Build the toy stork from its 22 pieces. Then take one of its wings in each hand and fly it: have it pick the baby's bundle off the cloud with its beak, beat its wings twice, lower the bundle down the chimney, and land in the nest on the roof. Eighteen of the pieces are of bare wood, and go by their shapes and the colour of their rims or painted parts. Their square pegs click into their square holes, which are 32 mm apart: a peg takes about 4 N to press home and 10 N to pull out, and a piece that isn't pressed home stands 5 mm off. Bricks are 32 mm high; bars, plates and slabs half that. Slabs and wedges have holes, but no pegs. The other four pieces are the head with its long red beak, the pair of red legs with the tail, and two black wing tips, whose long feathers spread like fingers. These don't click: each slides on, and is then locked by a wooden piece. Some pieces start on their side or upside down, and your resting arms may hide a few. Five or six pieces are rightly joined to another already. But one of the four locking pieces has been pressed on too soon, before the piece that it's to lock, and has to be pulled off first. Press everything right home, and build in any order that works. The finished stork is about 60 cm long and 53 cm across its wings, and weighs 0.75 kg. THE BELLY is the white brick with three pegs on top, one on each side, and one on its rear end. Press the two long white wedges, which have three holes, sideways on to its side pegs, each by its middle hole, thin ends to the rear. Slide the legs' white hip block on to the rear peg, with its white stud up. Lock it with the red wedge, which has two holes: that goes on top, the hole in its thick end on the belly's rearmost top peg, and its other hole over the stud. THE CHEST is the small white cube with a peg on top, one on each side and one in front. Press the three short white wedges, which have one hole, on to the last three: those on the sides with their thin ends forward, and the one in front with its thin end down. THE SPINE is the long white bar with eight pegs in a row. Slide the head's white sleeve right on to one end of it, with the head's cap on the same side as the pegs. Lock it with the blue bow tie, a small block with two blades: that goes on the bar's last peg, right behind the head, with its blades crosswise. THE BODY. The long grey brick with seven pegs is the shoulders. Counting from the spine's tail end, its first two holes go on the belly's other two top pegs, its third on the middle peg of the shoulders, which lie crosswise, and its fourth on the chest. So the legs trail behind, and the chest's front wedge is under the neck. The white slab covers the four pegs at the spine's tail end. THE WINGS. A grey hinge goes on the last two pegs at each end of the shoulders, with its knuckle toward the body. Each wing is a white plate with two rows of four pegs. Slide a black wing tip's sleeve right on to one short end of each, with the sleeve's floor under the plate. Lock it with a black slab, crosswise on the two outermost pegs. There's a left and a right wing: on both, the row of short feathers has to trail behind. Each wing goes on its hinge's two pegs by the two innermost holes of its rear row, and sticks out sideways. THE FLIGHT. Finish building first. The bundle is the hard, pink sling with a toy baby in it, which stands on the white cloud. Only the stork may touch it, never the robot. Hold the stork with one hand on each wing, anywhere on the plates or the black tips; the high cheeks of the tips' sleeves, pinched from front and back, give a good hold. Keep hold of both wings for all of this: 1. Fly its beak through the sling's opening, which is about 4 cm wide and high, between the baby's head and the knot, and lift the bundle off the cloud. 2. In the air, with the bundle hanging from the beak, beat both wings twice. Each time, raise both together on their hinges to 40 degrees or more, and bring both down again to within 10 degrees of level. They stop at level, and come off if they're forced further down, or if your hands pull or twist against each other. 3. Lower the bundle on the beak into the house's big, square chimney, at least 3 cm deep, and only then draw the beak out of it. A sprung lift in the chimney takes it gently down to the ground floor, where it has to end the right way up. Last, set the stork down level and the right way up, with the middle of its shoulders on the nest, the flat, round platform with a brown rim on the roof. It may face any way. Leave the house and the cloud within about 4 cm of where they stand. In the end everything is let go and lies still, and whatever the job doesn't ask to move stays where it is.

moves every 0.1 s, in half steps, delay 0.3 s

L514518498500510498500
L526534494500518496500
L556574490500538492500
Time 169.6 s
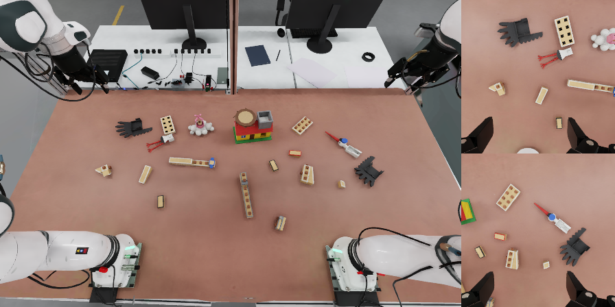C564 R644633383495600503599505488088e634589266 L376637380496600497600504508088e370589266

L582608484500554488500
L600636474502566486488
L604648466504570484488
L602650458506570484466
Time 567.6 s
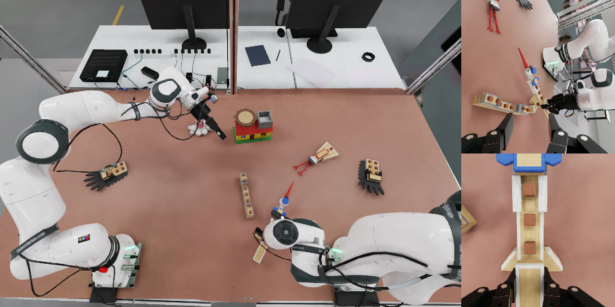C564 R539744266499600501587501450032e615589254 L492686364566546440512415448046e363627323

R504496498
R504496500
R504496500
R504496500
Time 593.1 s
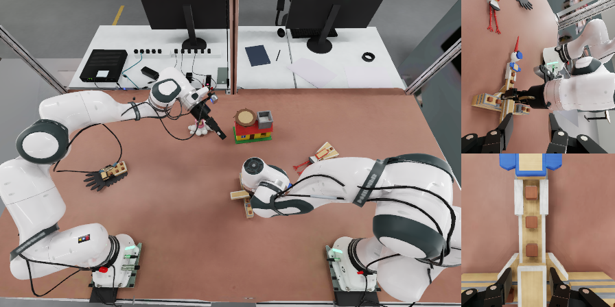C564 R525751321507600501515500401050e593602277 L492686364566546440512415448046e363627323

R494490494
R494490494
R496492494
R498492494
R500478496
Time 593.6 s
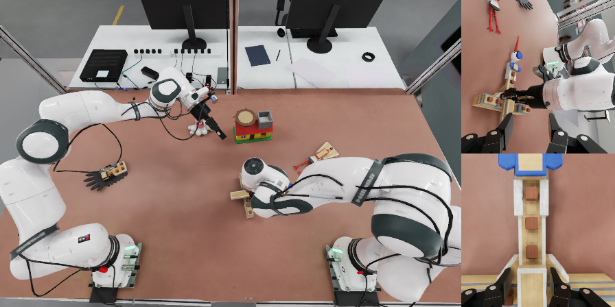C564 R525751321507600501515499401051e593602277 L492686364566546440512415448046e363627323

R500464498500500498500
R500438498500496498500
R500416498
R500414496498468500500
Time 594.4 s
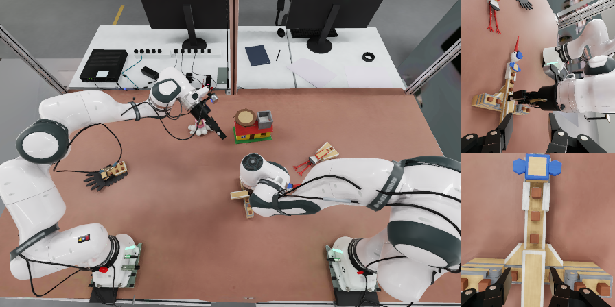C564 R523741321506600501520500402051e598599274 L492686364566546440512415448046e363627323

R518498502490358498500
R520502500492356500500
R518502498494354500500
R518504498494354500500
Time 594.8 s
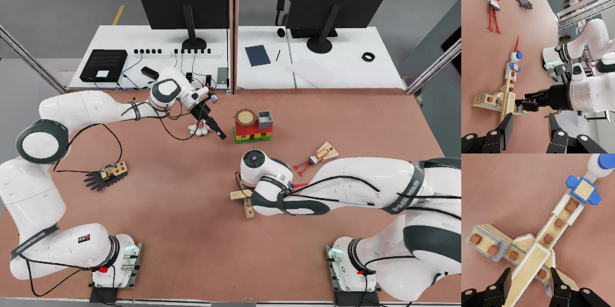C564 R522733320504600501576497435051e602596272 L492686364566546440512415448046e363627323

R516504498496354502500
R516504502498354502500
R516506504500352504500
R516510506500352504500
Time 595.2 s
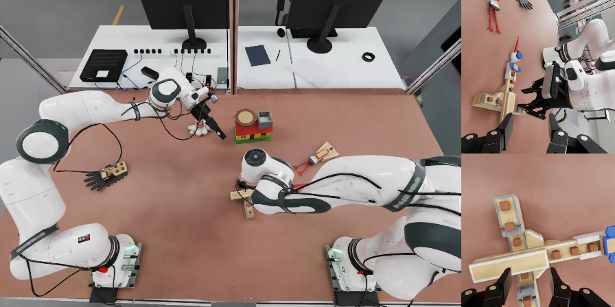C564 R523733320503600499600497507051e603596273 L492686364566546440512415448046e363627323

R516512506502352504500
R516518506504352504500
R516522508504354504500
R516522508506380504500
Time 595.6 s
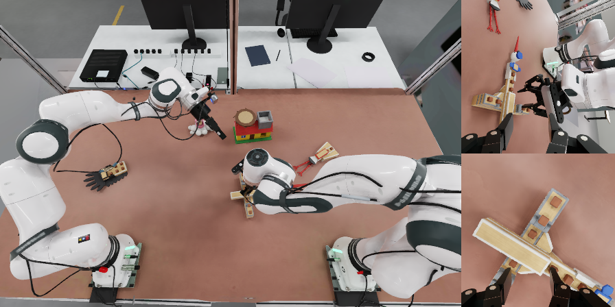C564 R523734319502600498567501574051e604595274 L492686364566546440512415448046e363627323

R514522510506404502500
R512518510506440502500
R508514510506466500500
R506512510504484500500
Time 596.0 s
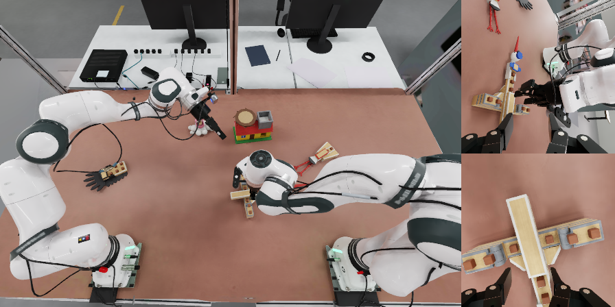C564 R525736319500600498504503600051e605595274 L492686364566546440512415448046e363627323

R506510510504492500500
R506510510504494500500
R506512510504496500500
R506510508
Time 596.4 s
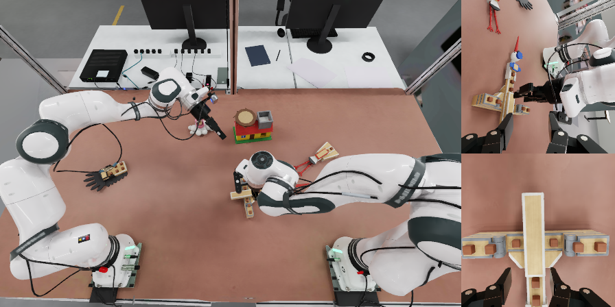C564 R525736319499600498486502599051e605595275 L492686364566546440512415448046e363627323

R502510504
R500508502
R498504500
hold
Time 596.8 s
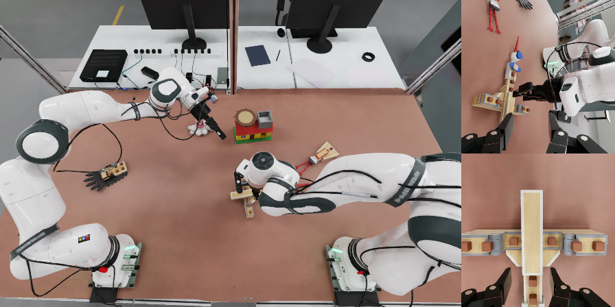C564 R526737320499600499484501599051e605595275 L492686364566546440512415448046e363627323

hold
hold
hold
R496520502
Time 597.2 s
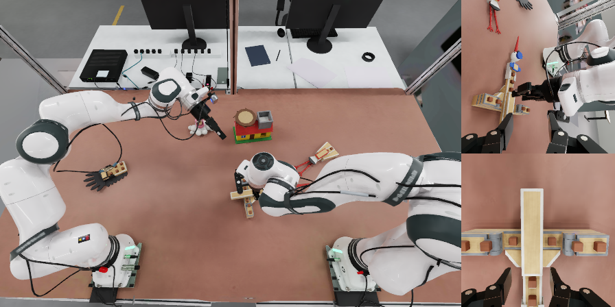C564 R526738320499600499483500599051e605596276 L492686364566546440512415448046e363627323

R496540502
R496558500
R498570500
R500564502
R500554504
R500532508
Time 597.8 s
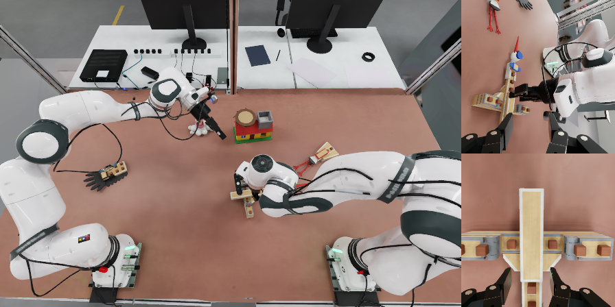C564 R525742320499600500483500599051e603597278 L492686364566546440512415448046e363627323

R498514508
R496502508
R496496508
R496496508
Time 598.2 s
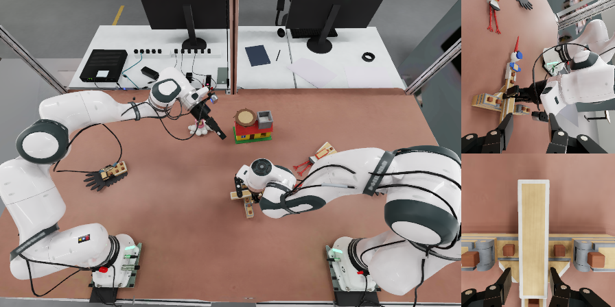C564 R526750319499600499483501599051e600601283 L492686364566546440512415448046e363627323

R498498506
hold
hold
hold
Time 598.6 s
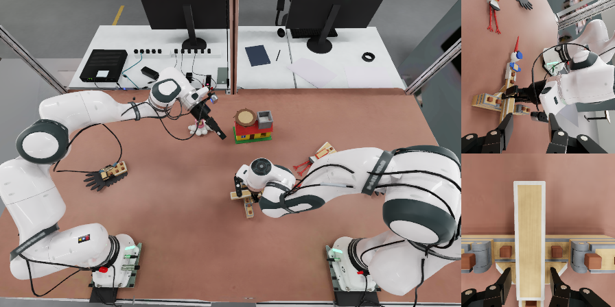C564 R525750320499600499484501599051e599601283 L492686364566546440512415448046e363627323

hold
hold
hold
R502500500500500500460
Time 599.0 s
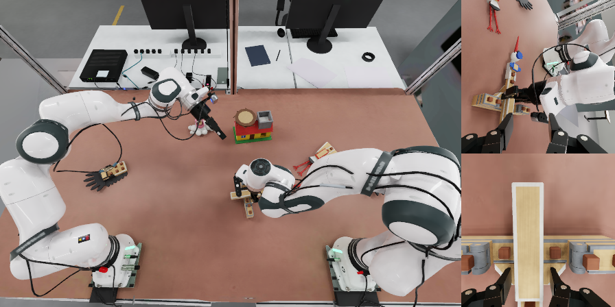C564 R525750320499600500484500599051e599601282 L492686364566546440512415448046e363627323

R502500500500500500460
R502500500500500500460
R502500500500500500466
R502500500500500500467
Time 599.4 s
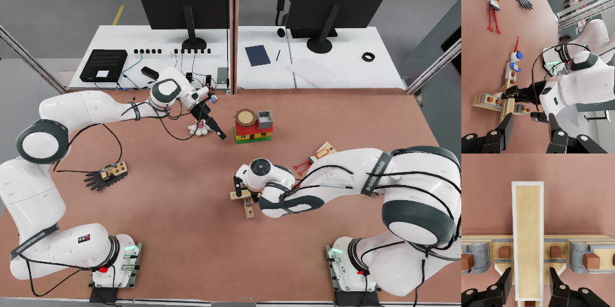C564 R525750320499600500484500599042e599601282 L492686364566546440512415448046e363627323

R502500500500500500467
R502500500500500500467
hold
hold
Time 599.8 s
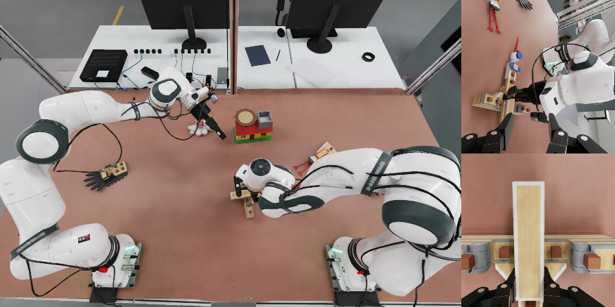C564 R525750320499600500484500599032e599601282 L492686364566546440512415448046e363627323

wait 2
R500486500
R498472502
R508440506
R518410512500498502490
R554390534500494504490
R588382550500490506490
R630394564500488506490
R658410570498486504490
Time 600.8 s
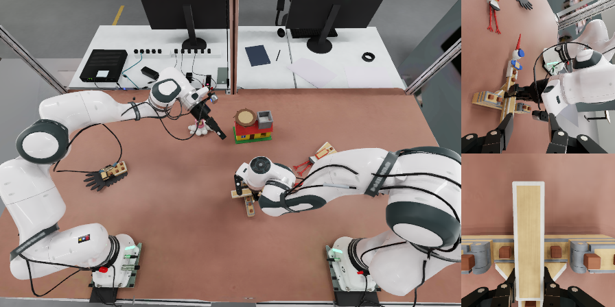C564 R527746322501600500484500599032e602599281 L492686364566546440512415448046e363627323

R670430572498484504490
R670440574498484504490
R664450574498484506490
R658456574498484508490
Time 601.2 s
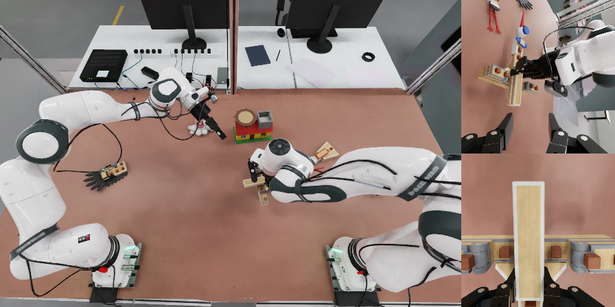C564 R545734334501600500479500598032e612593274 L492686364566546440512415448046e363627323

R654462576498484508490
R652466576500484508490
R650470578500484508490
R650474580500482508490
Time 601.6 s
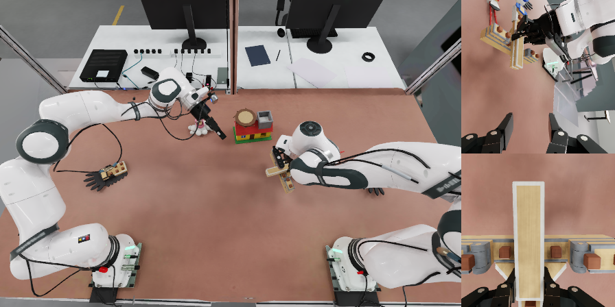C564 R572729348502600500472501596032e621590269 L492686364566546440512415448046e363627323

R648478584500482508490
R646480592500482508490
R644490598500482508490
R642500604498482508490
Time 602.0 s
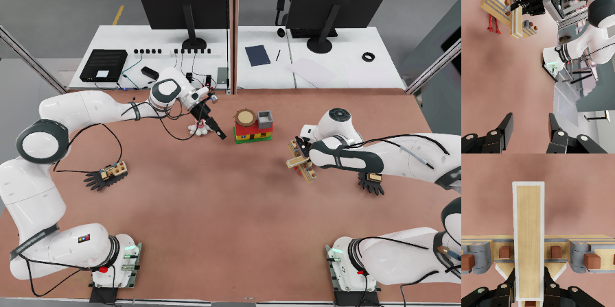C564 R598727361502600499465501594032e626590271 L492686364566546440512415448046e363627323

R640512608498482508490
R640520612498482508490
R638532614500484508490
R636542616500484508490
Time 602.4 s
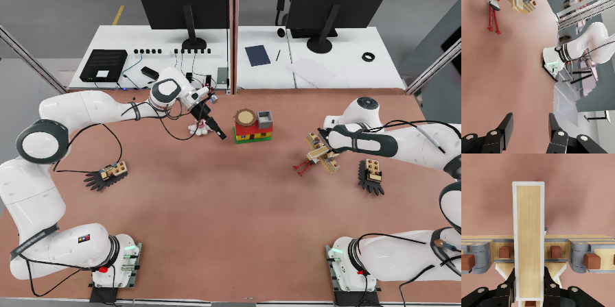C564 R624726373502600500458501591032e630591276 L492686364566546440512415448046e363627323

R612554602500486508490
R588562588500486508490
R542566562500490508490
R506566544502492508490
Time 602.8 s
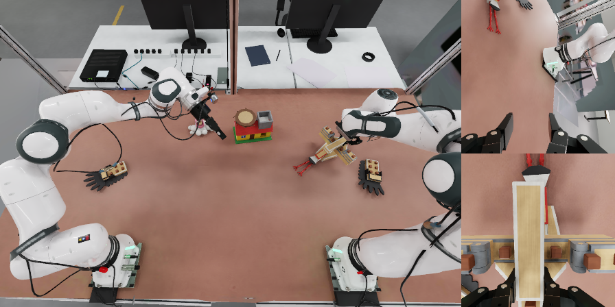C564 R648731386502600499451502587032e632596289 L492686364566546440512415448046e363627323

R482552532504494508490e510530540
R474536526508496510490e510520524
R478514524508498510490
R486498522508498508490
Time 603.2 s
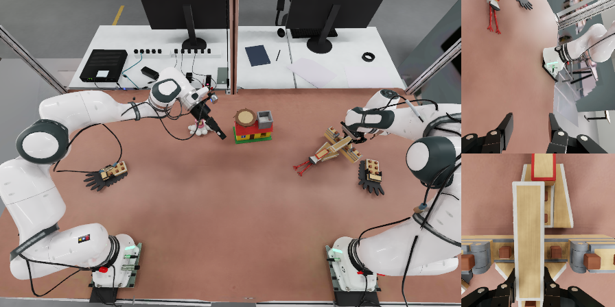C564 R658742392503600496448505585032e635604301 L492686364566546440512415448046e363627323

R490488522508500508490
R488486522508498508490
R488488522508498508490
R488488522508498508490
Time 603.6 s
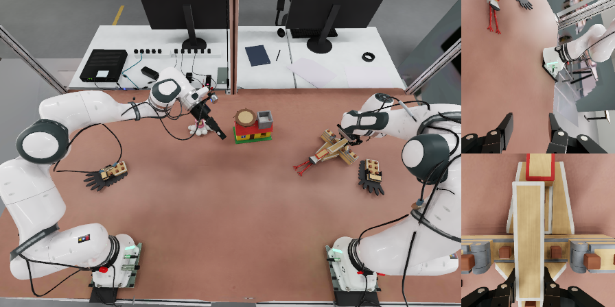C564 R657747392502600496448505585032e635606304 L492686364566546440512415448046e363627323

R488488518506498508490
R492492510504500506490
R496494504
R498496500
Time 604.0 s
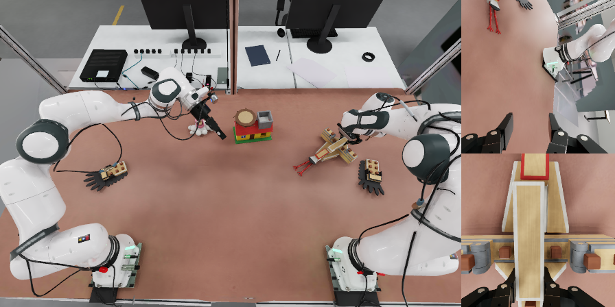C564 R656747394501600497447503585032e635606304 L492686364566546440512415448046e363627323

hold
R498498498
R498498498
hold
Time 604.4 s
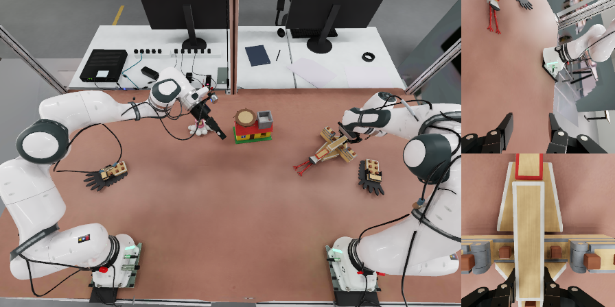C564 R655746395498600499447500585032e636606304 L492686364566546440511415448046e363627323

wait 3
R500500496
R500500496
R496506492
R494510488500504498490
R494510488
R494508490
R494506494
R494504498
R494502498
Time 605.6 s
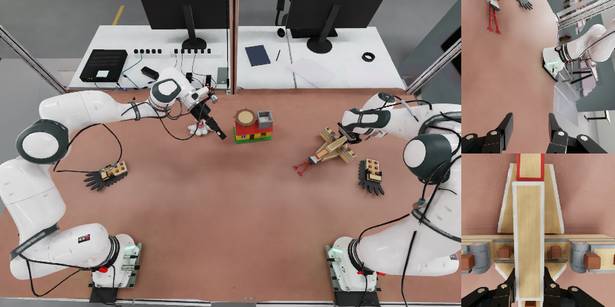C564 R655746395498600499447500585032e636606304 L492686364566546440511415448046e363627323

R494504498
R496504498
R498504498
hold
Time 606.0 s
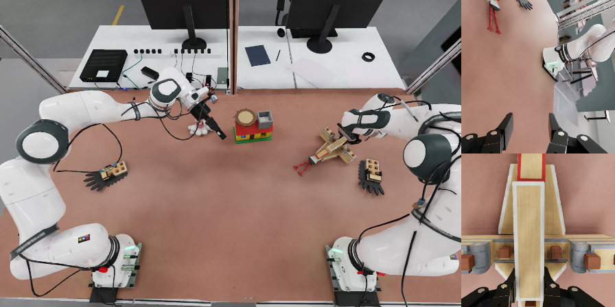C564 R655747394498600499447500585032e636606304 L492686364566546440511415448046e363627323

R504502498
R504502498
R504502500
R504502500
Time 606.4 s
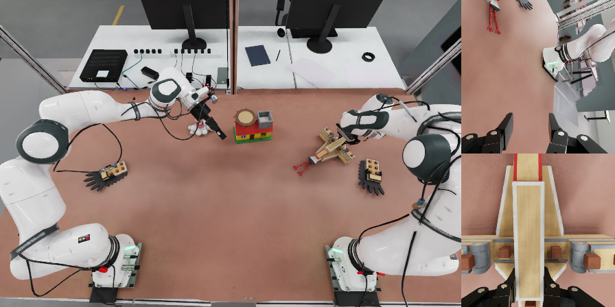C564 R654747394499600500449500586032e635606304 L492686364566546440511415448046e363627323

hold
hold
hold
hold
hold
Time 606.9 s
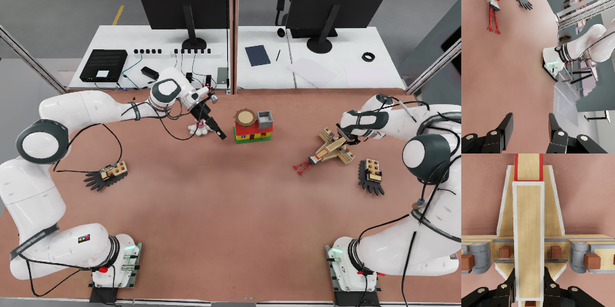C564 R654747394499600499449500586032e635606304 L492686364566546440511415448046e363627323

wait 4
R502504502
R502504502
R502504502
R502506502
R502506502
R502508502
R502508502
R500510502
R500512502
R500508502
R500506502
